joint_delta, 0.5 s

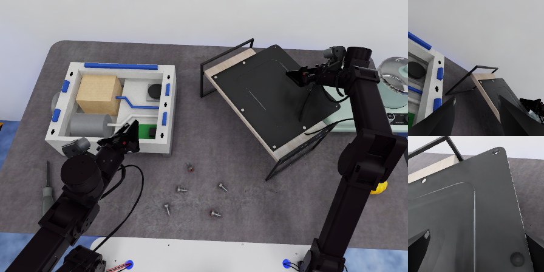R joints -13 134 121 -37 -50 -14, 588 -310 164, 57 65 -50, 49 -76 -43, 88. L joints -21 49 35 8 -1 -45, 315 178 282, 93 -34 -12, -17 -70 70, 39. Camera -6 6 861, 45 -1 -89, 0 -100 1

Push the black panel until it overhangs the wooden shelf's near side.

R530422367587520539500 L366818557797453251499
